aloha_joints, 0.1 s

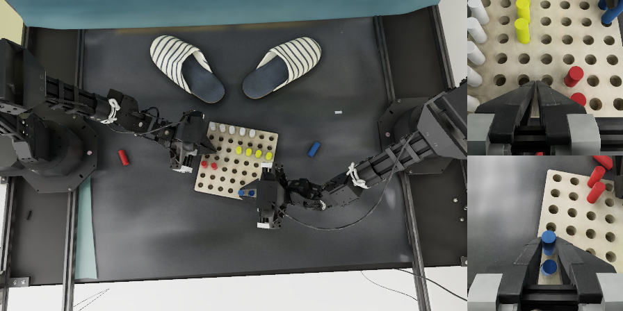R joints 29 21 33 75 -32 -54, -130 -4 49, 16 78 -60, 99 -11 11, 12. L joints 5 12 53 34 -26 -18, -15 72 29, -18 -73 -66, -97 24 1, 0. Camera -219 23 875, 22 -1 -98, -5 -100 0
[0.093, 0.209, 0.932, 0.586, -0.455, -0.311, 0.00, 0.500, 0.364, 0.567, 1.310, -0.558, -0.946, 0.18]

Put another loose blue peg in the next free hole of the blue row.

[0.090, 0.208, 0.930, 0.597, -0.438, -0.323, 0.00, 0.502, 0.375, 0.563, 1.280, -0.559, -0.921, 0.00]
